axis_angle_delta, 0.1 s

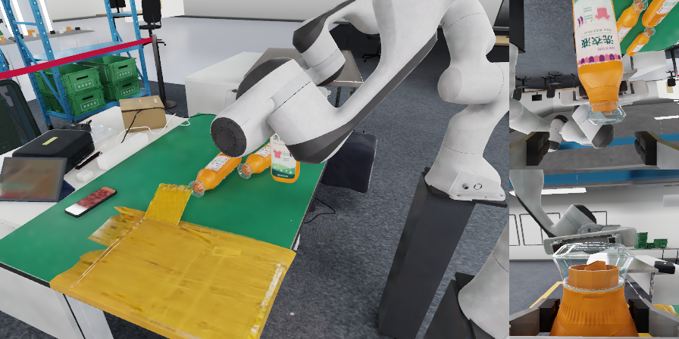R 513 -6 358, 2 99 -16, 100 -2 -3, 62. L 500 80 406, -9 -99 -9, 99 -10 9, 78. Camera 350 775 639, 26 -82 -51, -95 -30 0

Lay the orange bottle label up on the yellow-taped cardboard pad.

right position: -0.8 0.4 1.7; rotation: 0.97 -0.21 0.15 6.9; gripper: 2.1
left position: 0.2 -1.3 -0.3; rotation: -0.53 0.60 0.60 5.6
